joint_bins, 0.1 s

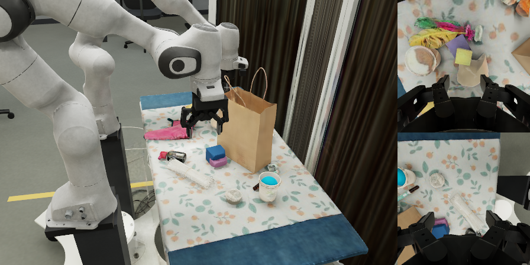R joints 11 -29 -9 -154 -5 125 48, 371 -238 260, 0 0 -100, -100 -6 0, 85. L joints 31 19 -36 -125 19 138 -52, 558 209 142, 1 3 -100, -20 -98 -3, 53. Camera 200 -1069 818, 15 82 -55, 98 -18 0

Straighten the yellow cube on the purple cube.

128 128 128 128 128 128 128 255 127 132 129 131 131 130 131 159
